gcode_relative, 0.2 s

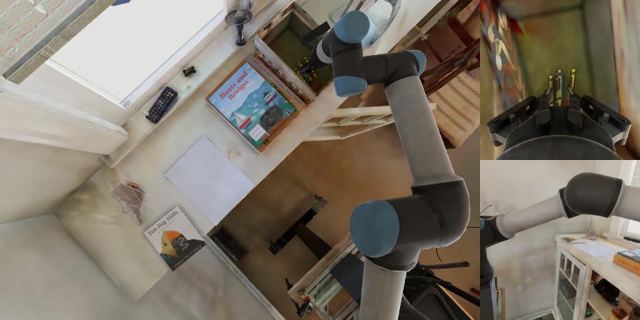R 826 -397 432, 13 -2 -99, -16 -99 0, 34. Camera 714 58 1227, 5 -4 -100, -68 -73 0

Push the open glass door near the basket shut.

G91 G1 X0.8 Y-0.8 Z2.4 A-0.1 B-0.1 C0.0 S34.3
